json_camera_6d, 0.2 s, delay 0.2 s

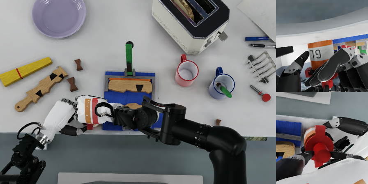R -159 73 1180, -23 25 94, -97 5 -25, 26, tips -50 107 195, -57 155 213, -54 106 159, -75 108 152, -95 111 146. L -172 87 1244, 93 8 36, 7 -100 6, 53, tips 33 100 189, 37 184 197, 42 129 142, 58 138 132, 77 145 123. Camera 1260, 0 -22 -97
{"right": {"position": [-0.159, 0.073, 1.180], "rotation": [0.106, 0.967, -0.232, -0.968, 0.046, -0.248], "gripper": 0.026, "thumb": [-0.050, 0.107, 0.195], "index": [-0.057, 0.155, 0.213], "middle": [-0.054, 0.106, 0.159], "ring": [-0.075, 0.108, 0.152], "little": [-0.095, 0.111, 0.146]}, "left": {"position": [-0.172, 0.087, 1.244], "rotation": [-0.366, 0.031, 0.930, 0.065, -0.996, 0.058], "gripper": 0.053, "thumb": [0.033, 0.100, 0.189], "index": [0.037, 0.184, 0.197], "middle": [0.042, 0.129, 0.142], "ring": [0.058, 0.138, 0.132], "little": [0.077, 0.145, 0.123]}}

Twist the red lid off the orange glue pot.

{"right": {"position": [-0.158, 0.071, 1.171], "rotation": [0.105, 0.967, -0.230, -0.967, 0.046, -0.249], "gripper": 0.000, "thumb": [-0.050, 0.107, 0.195], "index": [-0.057, 0.155, 0.213], "middle": [-0.054, 0.106, 0.159], "ring": [-0.075, 0.108, 0.152], "little": [-0.095, 0.111, 0.146]}, "left": {"position": [-0.172, 0.087, 1.244], "rotation": [-0.365, 0.031, 0.931, 0.064, -0.996, 0.059], "gripper": 0.014, "thumb": [0.033, 0.100, 0.189], "index": [0.037, 0.184, 0.197], "middle": [0.042, 0.129, 0.142], "ring": [0.058, 0.138, 0.132], "little": [0.077, 0.145, 0.123]}}
